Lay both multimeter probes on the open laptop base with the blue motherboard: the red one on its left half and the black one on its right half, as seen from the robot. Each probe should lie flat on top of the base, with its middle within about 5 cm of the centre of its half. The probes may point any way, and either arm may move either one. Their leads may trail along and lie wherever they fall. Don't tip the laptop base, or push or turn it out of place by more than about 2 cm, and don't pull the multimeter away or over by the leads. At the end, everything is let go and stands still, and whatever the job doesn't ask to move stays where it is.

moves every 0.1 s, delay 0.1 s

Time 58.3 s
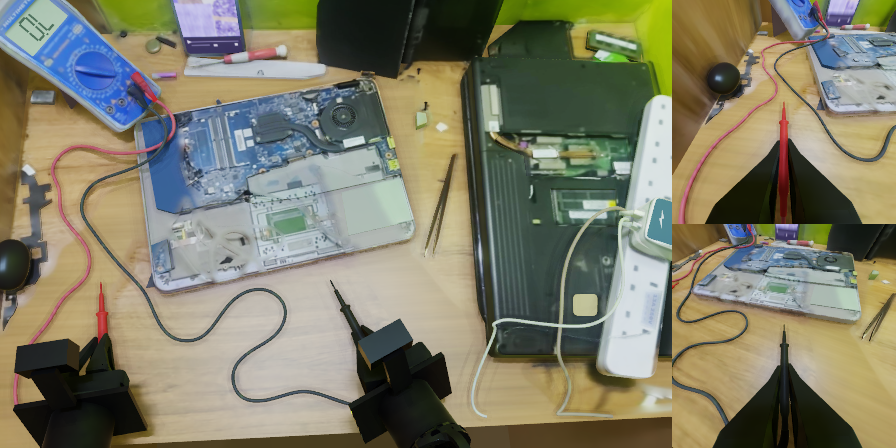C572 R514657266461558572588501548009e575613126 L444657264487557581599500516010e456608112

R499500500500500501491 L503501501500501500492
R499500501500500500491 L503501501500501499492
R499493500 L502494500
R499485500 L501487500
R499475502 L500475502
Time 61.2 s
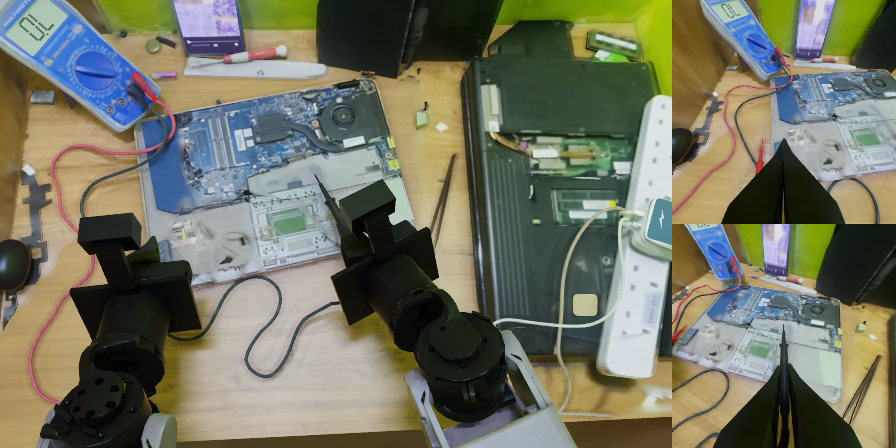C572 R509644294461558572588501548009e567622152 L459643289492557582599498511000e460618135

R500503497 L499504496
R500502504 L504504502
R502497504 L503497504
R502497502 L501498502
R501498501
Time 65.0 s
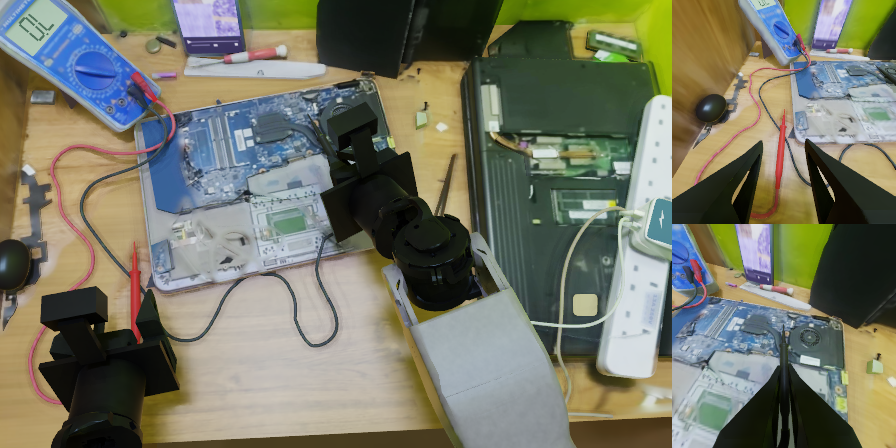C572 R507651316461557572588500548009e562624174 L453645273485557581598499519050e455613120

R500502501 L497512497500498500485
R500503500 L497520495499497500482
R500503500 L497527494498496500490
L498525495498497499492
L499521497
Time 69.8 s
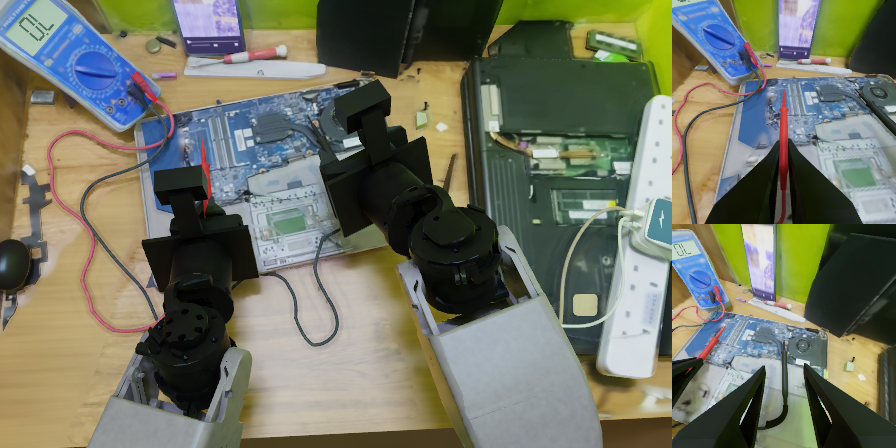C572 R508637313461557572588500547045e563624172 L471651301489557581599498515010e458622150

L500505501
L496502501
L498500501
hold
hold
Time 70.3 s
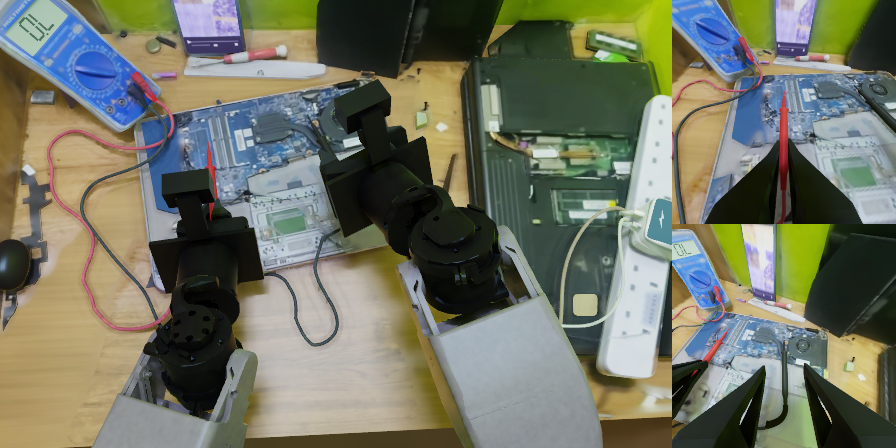C572 R508637313461557572588500547045e563624172 L472652301490557581599498514010e456622151

L499499501500500501520
L499499501500500501520
L500500501500500500516
hold
hold
hold
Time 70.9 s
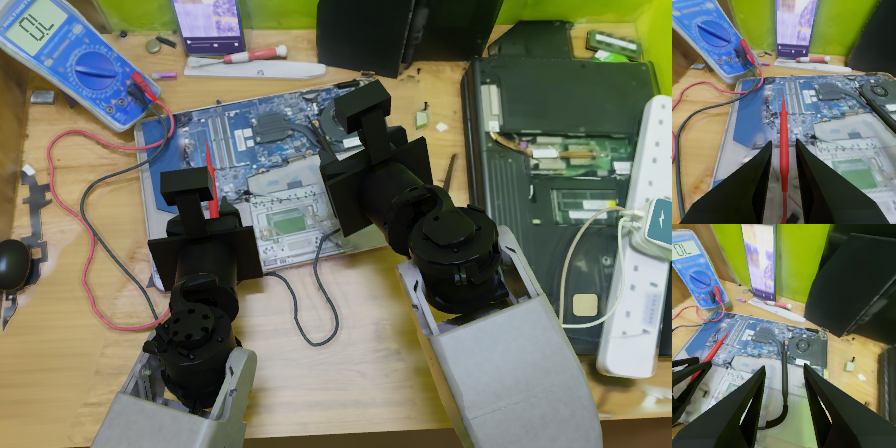C572 R508637313461557572588500547045e563624172 L472652302489557582599498514028e456622151

hold
L500491500500500500513
L500482500500500500513
L501468495501500500513
L501459491501500500507
L502466490
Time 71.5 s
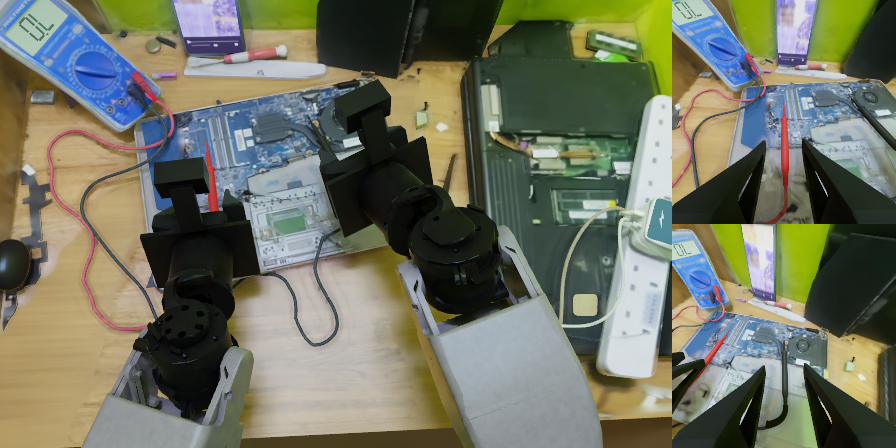C572 R508637313461557572588500547045e563624172 L471644301489557582599499514044e456622151

L503480490
L502494493
L501499496e495500498
Le494500500
hold
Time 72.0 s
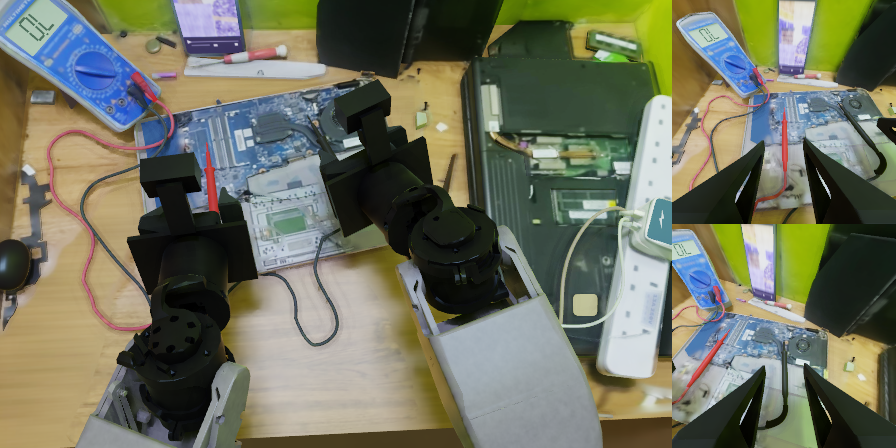C572 R508637313461557572588500547045e563624172 L472637298489557581599499514046e457622148

L499498500
L499498500
hold
hold
hold
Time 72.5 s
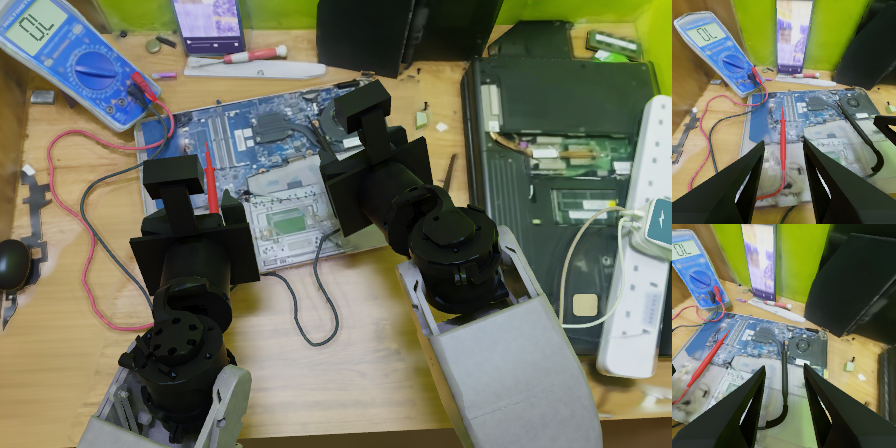C572 R508637313461557572588500547045e563624172 L473637298489557581599498514046e456622148

hold
hold
hold
hold
hold
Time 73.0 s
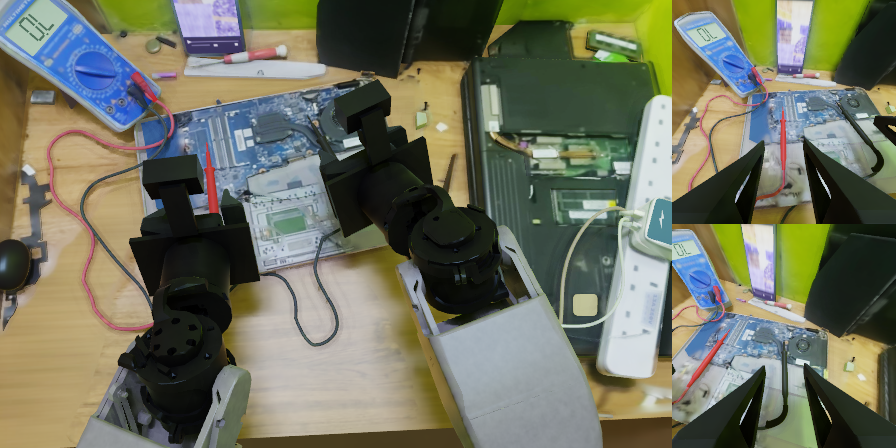C572 R508637313461557572588500547045e563624172 L472637298489557581599498514046e456622148

hold
hold
hold
hold
hold
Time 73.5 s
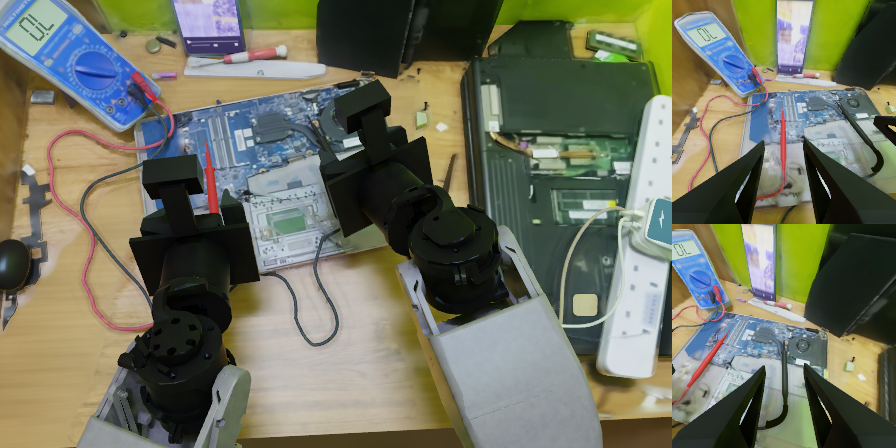C572 R508637313461557572588500547045e563624172 L472637298489557581599498514046e456622148

done
